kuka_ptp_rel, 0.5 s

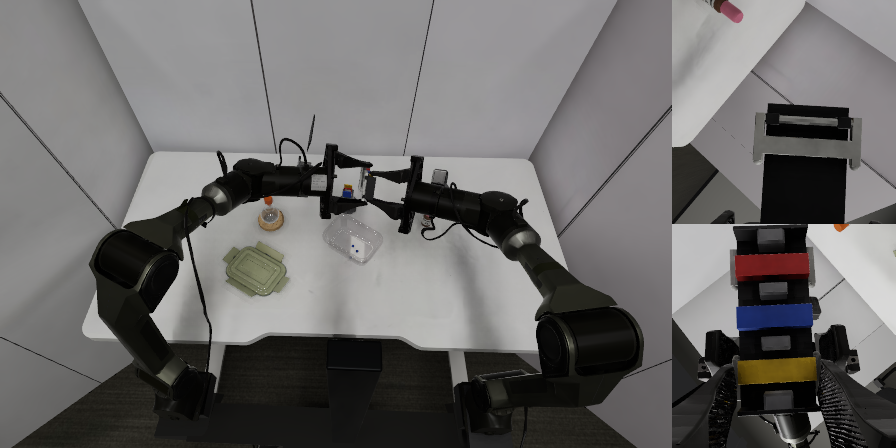R joints 12 82 -54 92 55 15, 322 -66 320, 39 90 -20, -61 8 -79, 43. L joints -23 98 -73 -89 52 -16, 344 -42 305, 19 -95 -23, 60 -7 80, 66. Camera -162 -14 910, 56 3 -83, 5 -100 0

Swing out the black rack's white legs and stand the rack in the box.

R: GRIP(30.5)
L: PTP_REL {A1 0.96, A2 -0.03, A3 -0.01, A4 -0.37, A5 3.99, A6 0.72}
